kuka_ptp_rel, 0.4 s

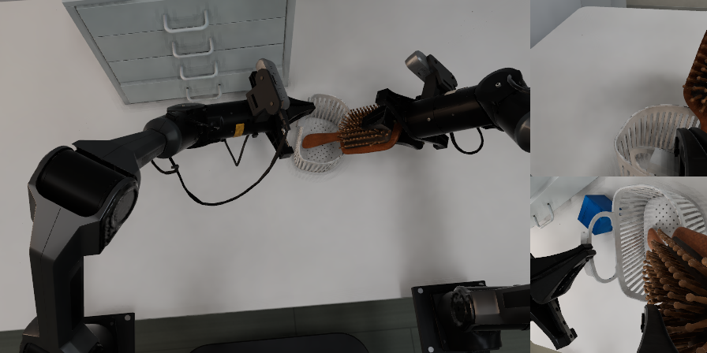R joints -6 91 -47 49 50 -15, 300 -197 176, 20 58 -79, -31 -73 -61, 42. L joints -38 127 -69 65 -45 -37, 360 -88 149, 22 -90 -37, -97 -24 0, 0. Camera -1 19 928, 30 -3 -95, -10 -100 0

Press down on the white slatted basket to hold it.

R: PTP_REL {A1 -1.57, A2 1.23, A3 1.71, A4 4.20, A5 -0.05, A6 -5.97}
R: GRIP(0.0)
